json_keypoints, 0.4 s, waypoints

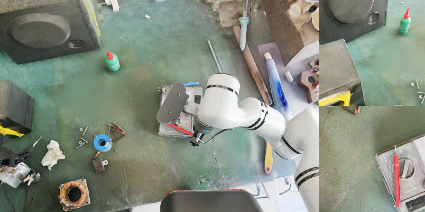R 276 -54 94, -1 0 -100, 89 -46 -1, 25. L 246 415 169, 54 -22 -81, -39 -92 -1, 64. Camera 120 59 912, 28 -1 -96, -3 -100 0
{"right": {"points": [277.0, -53.9, 214.2, 256.1, -43.9, 94.3, 295.7, -64.4, 94.0]}, "left": {"points": [180.8, 441.9, 266.3, 229.4, 376.5, 168.7, 262.2, 454.0, 169.3]}}

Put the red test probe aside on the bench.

{"right": {"points": [303.5, -19.3, 177.9, 279.1, -7.7, 59.0, 317.8, -27.2, 57.1]}}
